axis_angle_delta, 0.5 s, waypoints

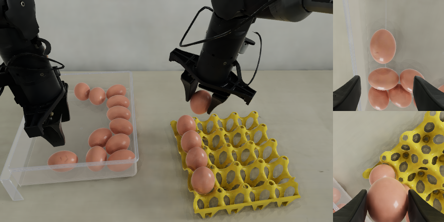R 422 -72 131, 19 13 -97, -55 -81 -21, 42. L 361 191 118, 0 -10 -100, 99 13 -1, 56. Camera 14 3 457, 75 -1 -66, -1 -100 1

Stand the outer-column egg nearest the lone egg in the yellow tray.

right position: 0.2 -1.0 -0.7; rotation: -0.65 0.49 -0.58 3.7; gripper: 3.6
left position: 0.2 1.2 -0.6; rotation: 0.86 0.28 0.43 3.3; gripper: 5.6
